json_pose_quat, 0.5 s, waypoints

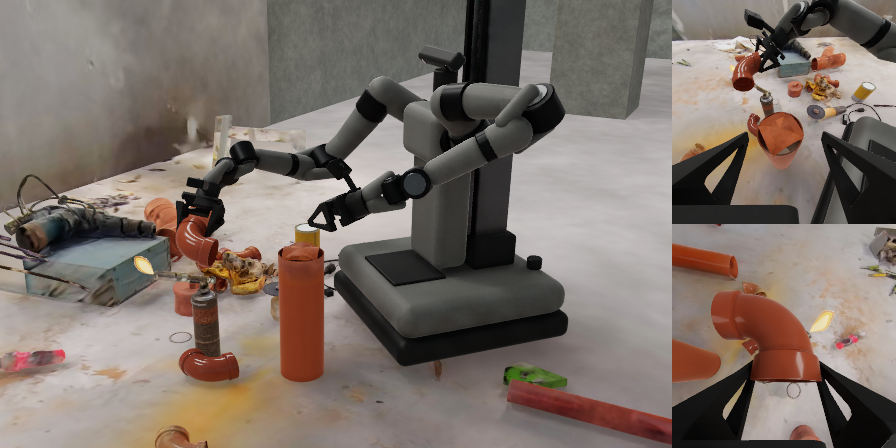R 624 -69 338, 48 58 -66, 84 -53 14, 69. L 359 144 417, 51 -73 -45, -82 -57 0, 89. Camera 891 1625 974, -33 -88 -34, -94 35 0
{"right": {"position": [0.624, -0.069, 0.338], "rotation": [0.140, -0.783, -0.465, -0.388], "gripper": 0.069}, "left": {"position": [0.359, 0.144, 0.417], "rotation": [0.242, 0.756, -0.395, 0.463], "gripper": 0.089}}

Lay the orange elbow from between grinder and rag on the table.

{"right": {"position": [0.596, -0.041, 0.324], "rotation": [0.171, -0.783, -0.474, -0.364], "gripper": 0.027}, "left": {"rotation": [0.243, 0.755, -0.394, 0.464], "gripper": 0.090}}
